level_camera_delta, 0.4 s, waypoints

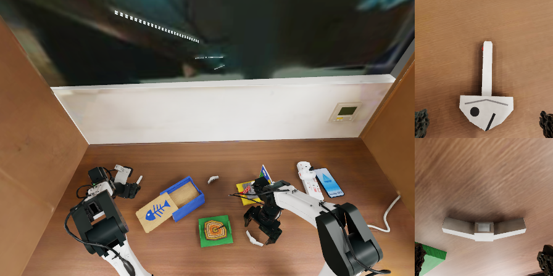R 172 831 273, -24 94 -24, 72 1 -69, 87. L -393 834 494, 18 77 61, 96 1 -29, 84. Camera 882, -2 72 69, 100 3 0

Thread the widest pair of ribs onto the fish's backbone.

R498513495499500499501 L502512502500501500501
